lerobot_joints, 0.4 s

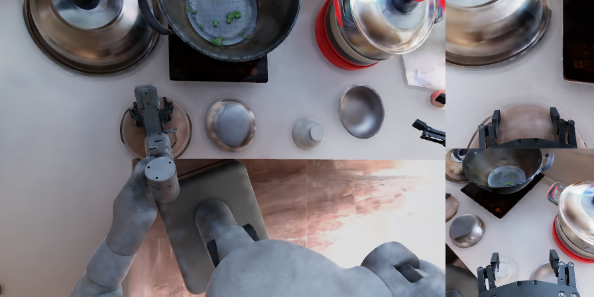R joints -65 45 105 -123 51 59 70, 256 -424 347, 75 33 -57, 41 -91 0, 70. L joints -23 26 43 -113 -77 45 66, 487 96 59, 73 -9 -68, -12 -99 0, 70. Camera 356 82 766, -6 -18 -98, -32 -93 19
{"right_j1.pos": -65.1, "right_j2.pos": 44.6, "right_j3.pos": 105.2, "right_j4.pos": -122.7, "right_j5.pos": 50.5, "right_j6.pos": 59.4, "right_j7.pos": 70.2, "right_grip.pos": 100, "left_j1.pos": -22.5, "left_j2.pos": 26.3, "left_j3.pos": 43.2, "left_j4.pos": -113.4, "left_j5.pos": -77.4, "left_j6.pos": 45.4, "left_j7.pos": 65.9, "left_grip.pos": 100}

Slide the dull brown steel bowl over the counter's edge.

{"right_j1.pos": -65.1, "right_j2.pos": 44.6, "right_j3.pos": 105.2, "right_j4.pos": -122.7, "right_j5.pos": 50.5, "right_j6.pos": 59.4, "right_j7.pos": 70.2, "right_grip.pos": 100, "left_j1.pos": -17.7, "left_j2.pos": 26.9, "left_j3.pos": 41.5, "left_j4.pos": -118.1, "left_j5.pos": -76.4, "left_j6.pos": 46.2, "left_j7.pos": 67.4, "left_grip.pos": 100}
